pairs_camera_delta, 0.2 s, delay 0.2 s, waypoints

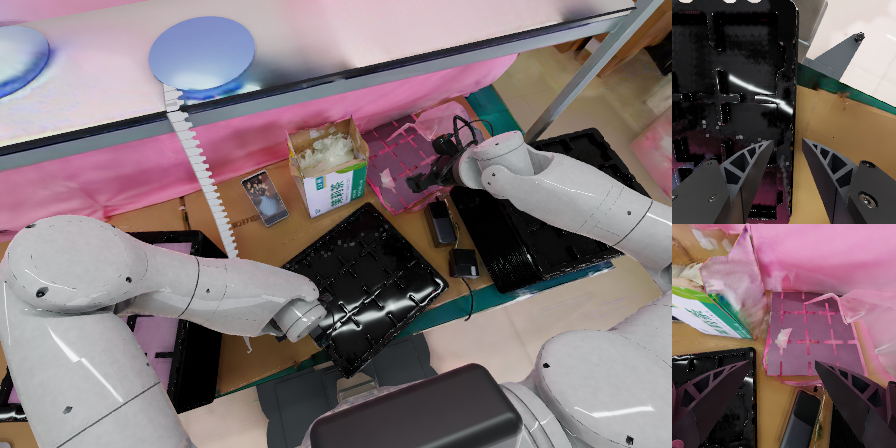R 221 -124 789, -31 -11 94, 84 -50 22, 80. L -71 244 785, 2 39 92, -76 61 -24, 45. Camera 872, 0 -39 -92

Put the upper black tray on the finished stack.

L: position x=+2 y=+5 z=+4 rotation rx=-0.2 ry=-0.1 rz=+1.5 grip=-1
